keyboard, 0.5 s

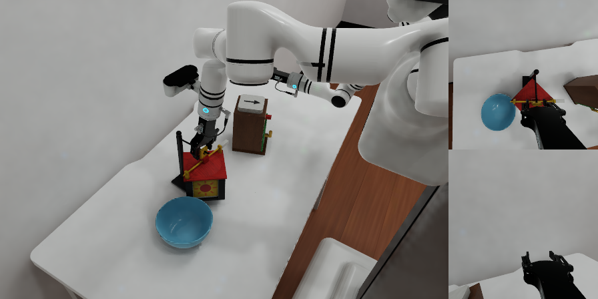R 125 617 1102, -83 4 55, 55 18 82, 62. L -50 621 666, -13 98 11, 62 0 78, 47. Camera 799, 1 68 73, 100 -1 0

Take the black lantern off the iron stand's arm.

L> f1 x47
